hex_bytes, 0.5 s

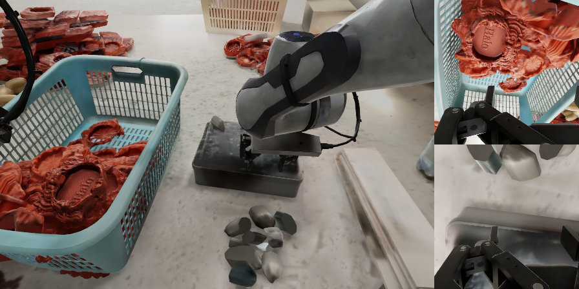R 120 545 526, -4 100 4, -100 -4 2, 73. L -348 282 330, -3 88 47, -100 0 -7, 88. Camera 672, 0 66 75, 100 0 0

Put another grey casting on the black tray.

A0A6AC88882B83AC7A26C800800800800800800000
